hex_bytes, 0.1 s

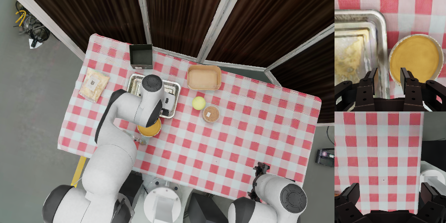R 327 1018 -155, 1 100 -2, -27 -1 -96, 85. L -62 1195 133, -5 98 -17, -26 -17 -95, 32. Camera 1309, 0 99 11, 100 0 0

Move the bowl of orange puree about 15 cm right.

8008008008008008000027FF80683B8008008009EE
